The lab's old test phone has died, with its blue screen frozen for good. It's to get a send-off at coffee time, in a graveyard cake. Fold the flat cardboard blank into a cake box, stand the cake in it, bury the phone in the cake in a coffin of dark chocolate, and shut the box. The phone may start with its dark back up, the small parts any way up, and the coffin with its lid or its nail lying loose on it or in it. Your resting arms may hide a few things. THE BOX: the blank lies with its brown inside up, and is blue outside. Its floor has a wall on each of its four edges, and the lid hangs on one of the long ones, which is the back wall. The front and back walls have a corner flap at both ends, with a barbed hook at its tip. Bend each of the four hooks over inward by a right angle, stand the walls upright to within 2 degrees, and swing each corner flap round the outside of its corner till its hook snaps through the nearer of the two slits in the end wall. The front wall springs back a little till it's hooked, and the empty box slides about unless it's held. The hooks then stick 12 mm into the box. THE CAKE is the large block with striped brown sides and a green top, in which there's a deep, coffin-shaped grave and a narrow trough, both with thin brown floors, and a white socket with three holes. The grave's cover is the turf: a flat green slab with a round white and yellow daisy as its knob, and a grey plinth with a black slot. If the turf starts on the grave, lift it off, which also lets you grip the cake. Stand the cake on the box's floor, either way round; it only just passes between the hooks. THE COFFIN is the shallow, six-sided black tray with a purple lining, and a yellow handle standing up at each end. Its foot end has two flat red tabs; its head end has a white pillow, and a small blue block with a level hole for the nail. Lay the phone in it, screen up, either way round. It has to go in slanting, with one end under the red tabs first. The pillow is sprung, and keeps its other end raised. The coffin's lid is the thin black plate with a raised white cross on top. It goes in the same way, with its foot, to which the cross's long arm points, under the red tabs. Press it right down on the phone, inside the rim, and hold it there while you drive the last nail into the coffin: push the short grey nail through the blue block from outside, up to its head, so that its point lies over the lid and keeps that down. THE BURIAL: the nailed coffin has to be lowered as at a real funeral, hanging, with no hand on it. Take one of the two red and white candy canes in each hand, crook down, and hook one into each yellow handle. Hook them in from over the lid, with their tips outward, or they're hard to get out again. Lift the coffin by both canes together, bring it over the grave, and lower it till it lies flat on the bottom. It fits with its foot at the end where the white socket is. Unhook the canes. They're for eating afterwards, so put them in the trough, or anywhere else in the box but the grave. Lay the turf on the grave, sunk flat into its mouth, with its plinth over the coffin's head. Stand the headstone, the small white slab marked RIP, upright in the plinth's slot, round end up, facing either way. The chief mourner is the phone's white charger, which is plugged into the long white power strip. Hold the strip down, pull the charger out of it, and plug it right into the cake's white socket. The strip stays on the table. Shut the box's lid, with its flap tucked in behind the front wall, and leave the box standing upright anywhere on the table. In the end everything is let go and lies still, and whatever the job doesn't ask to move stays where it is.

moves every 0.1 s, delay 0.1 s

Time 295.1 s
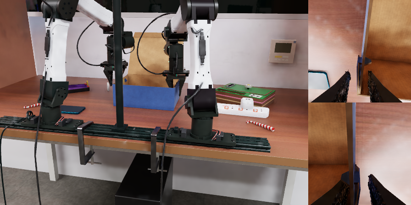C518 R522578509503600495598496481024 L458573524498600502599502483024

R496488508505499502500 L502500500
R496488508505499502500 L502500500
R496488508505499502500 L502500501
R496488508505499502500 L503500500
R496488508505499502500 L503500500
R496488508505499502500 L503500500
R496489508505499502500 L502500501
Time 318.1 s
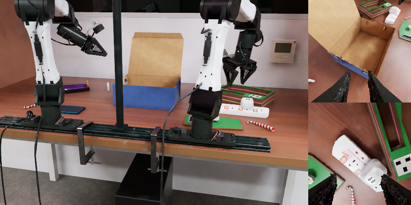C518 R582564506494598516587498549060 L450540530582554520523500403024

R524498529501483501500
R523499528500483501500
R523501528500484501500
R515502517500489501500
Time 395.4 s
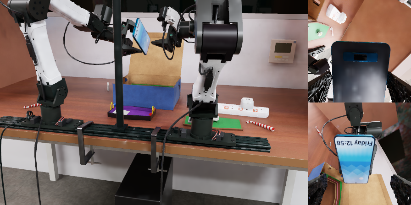C518 R501515495414506550522416549087 L491526514598519488522417551076

L501490499502502498490
L501490499502502498490
L501490499
L501490499
L501490499
L501490500
L501492500
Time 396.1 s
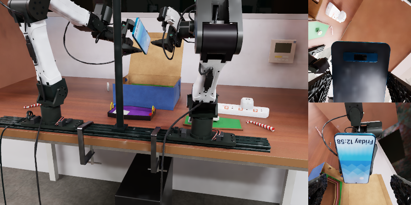C518 R501515495414506550522416549087 L491525513598518487522416550076

L501495500
L501497500
L501497500
L501497500
L501497500
L501497500
L500498500
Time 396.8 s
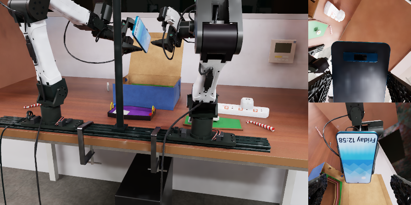C518 R501515495414506550522416549087 L491523513598517486522416549076

L500499501
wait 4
R494500503
R488501506
R486503509
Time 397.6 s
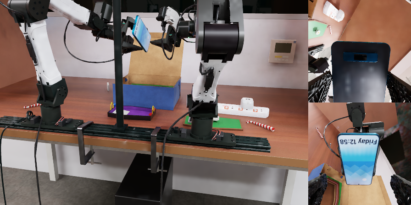C518 R498514495412505548521415548087 L492523513598517486521415549076

R489504511498501500500
R492504510
R496502508
R496500506
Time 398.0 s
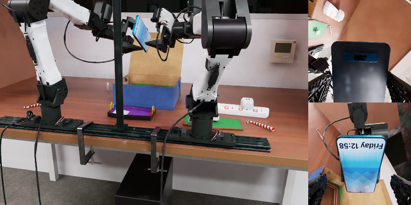C518 R494516498412506547521416550087 L492523513598517486522416549076

R495499506
R494499506
R494499507
R496499506
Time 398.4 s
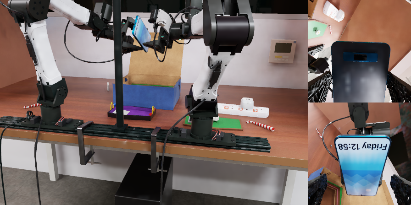C518 R492517499412507547520416550087 L492523513598517486522416549076

R498498504
R500497503
R500497503
R500497502
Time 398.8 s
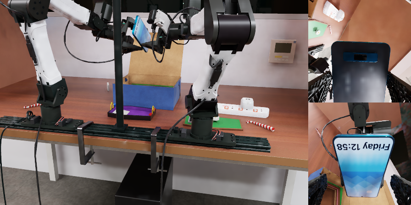C518 R492517499412507548521416550087 L492523513598517486522416549076

R500497502
R501497502
R501497502
R501497501
R501496501
R501496501
R501496501
R501496501
R501496501
R497497503
R494497504
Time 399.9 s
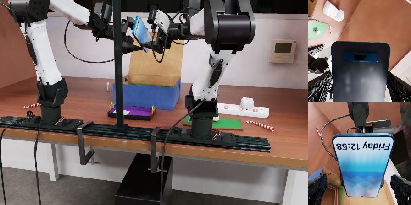C518 R491517500413507548521416550087 L492523513598517486522416549076

R495497504
R495496505
R494495505
R494495505
